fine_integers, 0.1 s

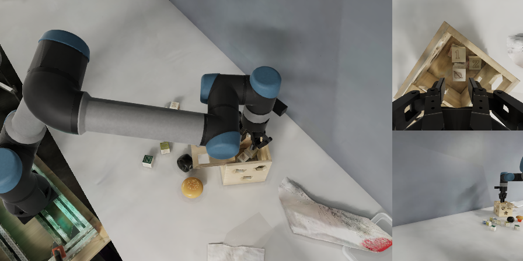R 571 -462 155, -2 2 -100, -8 -100 -1, 35. Camera 56 -717 1089, 39 36 -85, 68 -73 0
57056,-46215,15488,-31238,1267,278,3479

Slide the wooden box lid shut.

57045,-46591,16788,-31313,1268,0,3471
